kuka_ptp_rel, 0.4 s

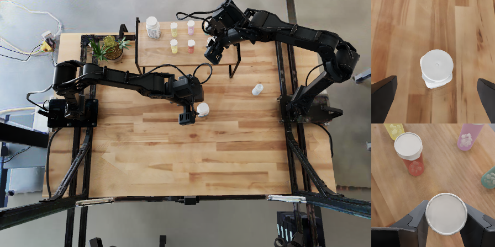R joints -31 94 80 -41 0 -1, 213 -86 205, 29 50 -82, 87 -50 0, 24. L joints 4 110 80 -25 0 1, 2 -32 122, -1 -57 -82, -100 0 0, 73. Camera -261 15 983, 21 0 -98, -2 -100 0

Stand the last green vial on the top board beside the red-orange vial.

R: PTP_REL {A1 -0.14, A2 0.18, A3 -0.11, A4 0.29, A5 -0.06, A6 -0.08}
R: GRIP(10.1)
L: PTP_REL {A1 -0.05, A2 0.08, A3 0.08, A4 -0.05, A5 -0.07, A6 -0.03}
L: GRIP(72.8)
